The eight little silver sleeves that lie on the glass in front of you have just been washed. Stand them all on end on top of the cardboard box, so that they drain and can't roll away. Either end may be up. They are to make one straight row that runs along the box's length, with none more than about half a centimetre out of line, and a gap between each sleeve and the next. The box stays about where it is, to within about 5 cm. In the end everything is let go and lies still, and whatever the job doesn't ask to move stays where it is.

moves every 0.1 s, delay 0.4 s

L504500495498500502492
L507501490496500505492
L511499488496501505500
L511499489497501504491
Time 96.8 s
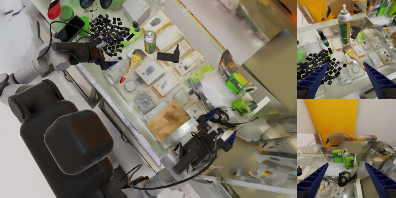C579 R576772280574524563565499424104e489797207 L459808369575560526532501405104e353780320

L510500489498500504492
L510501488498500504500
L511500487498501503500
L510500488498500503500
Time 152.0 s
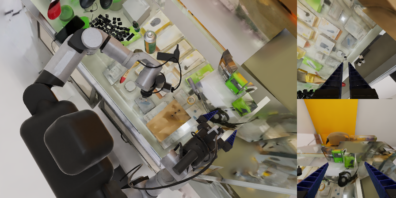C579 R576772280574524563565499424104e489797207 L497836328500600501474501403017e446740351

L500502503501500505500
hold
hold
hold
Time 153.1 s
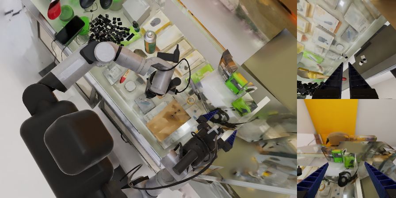C579 R576772280574524563565499424104e489797207 L497838329482598505473500404017e455744341

L500506500
L500506500
L499506500
L499505500
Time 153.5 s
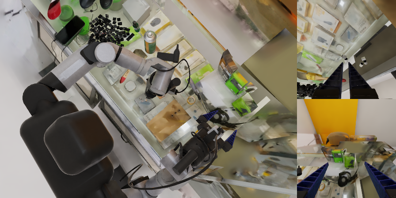C579 R576772280574524563565499424104e489797207 L497840328482598505474500404017e455745341

L499505499
L500503499500499500484
L499502500500499500484
L499501500500500500495
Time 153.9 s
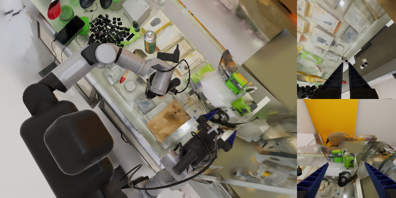C579 R576772280574524563565499424104e489797207 L497841329482598505474500403017e455746340

L499501499500500500495
L500501500500500500495
hold
hold
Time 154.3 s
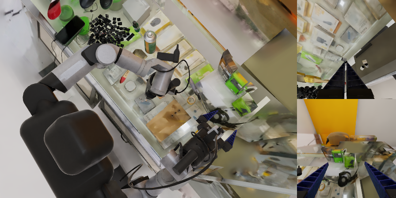C579 R576772280574524563565499424104e489797207 L497842328482598505474500403007e456747340

hold
hold
L500495499499500497495
L500488498499500495495
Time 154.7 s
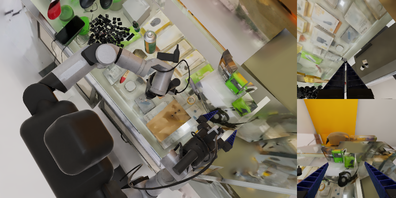C579 R576772280574524563565499424104e489797207 L497842329482598505474500403007e456747340

L505478493498500490495
L510471486497500485495
L513470478497500483495
L516472470497501483495
L513480475497502488495
L509488484498501493495
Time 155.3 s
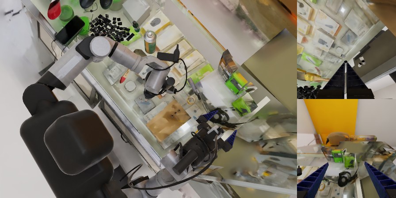C579 R576772280574524563565499424104e489797207 L498836327493600503476501403007e451742346

L508492489499500494495
L508492489499500494495e498503502
L507492489499500494495e498503502
L506493489499500495495
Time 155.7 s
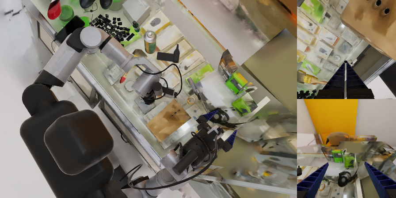C579 R576772280574524563565499424104e489797207 L503828317512599498476501403007e445736352

L507493489499500494495
L509494488499500493495
L508494488499500494495
L507495488499500494495
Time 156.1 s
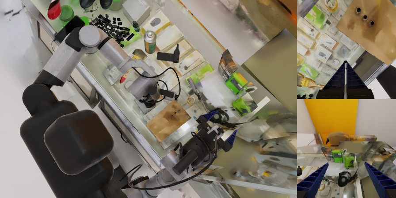C579 R576772280574524563565499424104e489797207 L505825313520598496477501403007e444737353

L508495487499500493495
L505497491499500496495
L505497490499500495495
L508496489498500492495
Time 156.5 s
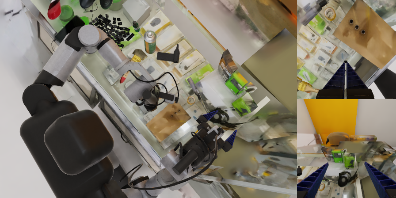C579 R576772280574524563565499424104e489797207 L508823309528596495477502403007e444736353

L507497486498501492495
L507498489498500493495
L507498488498500491495e495514502
L507499488498499489495e493518503
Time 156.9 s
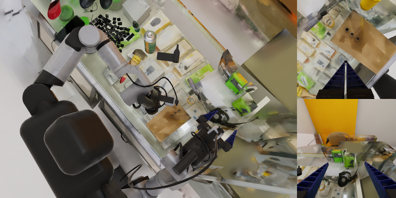C579 R576772280574524563565499424104e489797207 L511822304538592494478502402007e444737353

L505500487497500490495
L506500488497500490495
L506500490498499489495
L503502491498500490495
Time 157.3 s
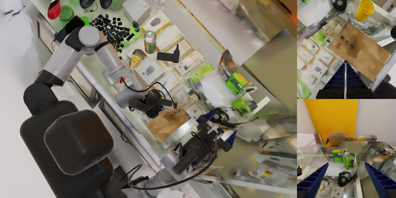C579 R576772280574524563565499424104e489797207 L515821300548587492478502402007e443741354

L502503492498500490495
L503503494498500490495
L502504493498500491495
L503503494497499491495
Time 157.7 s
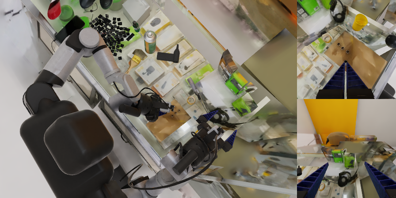C579 R576772280574524563565499424104e489797207 L518820295564576489480502402007e439749355

L502504495497499491495
L502504496498500491495
L500503497499500494495
L501504499498499494495e486519497
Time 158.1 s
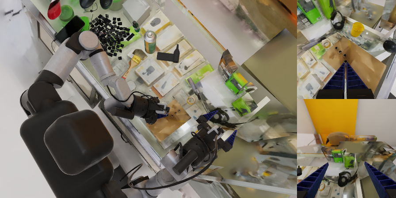C579 R576772280574524563565499424104e489797207 L520821292575565487480502402007e435757355

L503503498498499491495
L502505499498499490495
L501503499498499494495
L500504500498499494495
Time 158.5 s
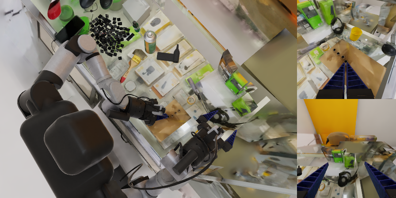C579 R576772280574524563565499424104e489797207 L520822291581556485481502402007e431763355

L503500500498499489495
L501506501498499491495
L501506501498499492495
L502504501498499490495
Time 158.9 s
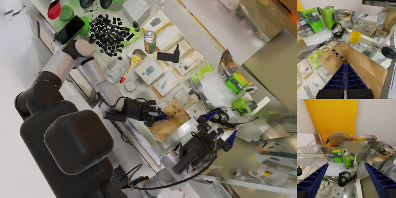C579 R576772280574524563565499424104e489797207 L521823290589544484482501402007e423773352

L501506501499499494495
L500507503499499498495
L502501502500499498514e494506496
L501501502
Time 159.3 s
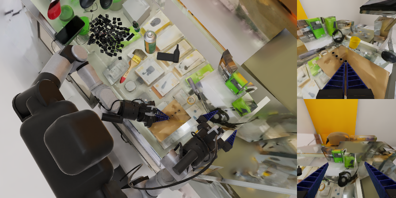C579 R576772280574524563565499424104e489797207 L522823289594529483482501402007e416780349

L501499501500500500513
L501498501
L502498502
L501499501
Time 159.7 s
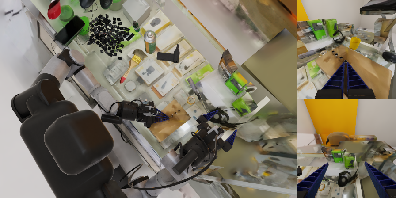C579 R576772280574524563565499424104e489797207 L522825289595525483483500401014e412784346

hold
hold
hold
L498496501499499501500
